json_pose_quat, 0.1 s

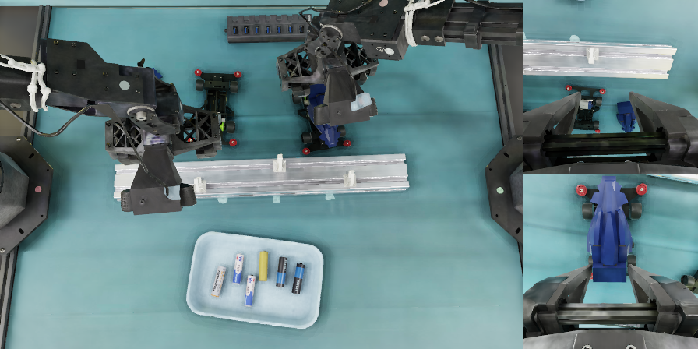R 179 -89 66, 1 0 -100, -19 98 0, 48. L 42 141 124, 0 1 -100, -9 100 1, 64. Camera -180 9 792, 27 0 -96, 0 -100 0
{"right": {"position": [0.179, -0.089, 0.066], "rotation": [0.006, -0.093, 0.996, -0.001], "gripper": 0.048}, "left": {"position": [0.042, 0.141, 0.124], "rotation": [0.001, 0.046, -0.999, -0.003], "gripper": 0.064}}

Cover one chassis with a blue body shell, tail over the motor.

{"right": {"position": [0.178, -0.087, 0.068], "rotation": [0.007, -0.097, 0.995, -0.001], "gripper": 0.028}, "left": {"position": [0.110, 0.179, 0.114], "rotation": [0.001, 0.083, -0.997, -0.003], "gripper": 0.066}}
